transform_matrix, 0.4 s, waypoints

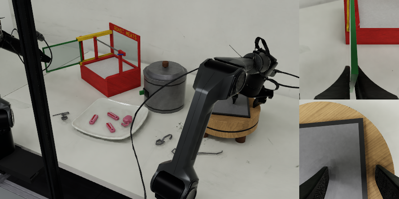R 505 -324 117, 40 25 -88, 30 -95 -13, 62. L 409 481 141, 74 -31 -60, -39 -92 0, 5. Camera -546 -541 711, 76 42 -50, 49 -87 0
right matrix: 0.865 0.300 0.402 0.505 0.214 -0.945 0.246 -0.324 0.454 -0.127 -0.882 0.117; gripper: 0.062
left matrix: 0.549 -0.392 0.738 0.409 -0.236 -0.920 -0.313 0.481 0.802 -0.002 -0.598 0.141; gripper: 0.005

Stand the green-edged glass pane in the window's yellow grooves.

right matrix: 0.858 0.311 0.408 0.496 0.223 -0.943 0.249 -0.293 0.462 -0.123 -0.878 0.119; gripper: 0.061
left matrix: 0.550 -0.388 0.740 0.448 -0.234 -0.922 -0.310 0.465 0.802 -0.003 -0.597 0.143; gripper: 0.001
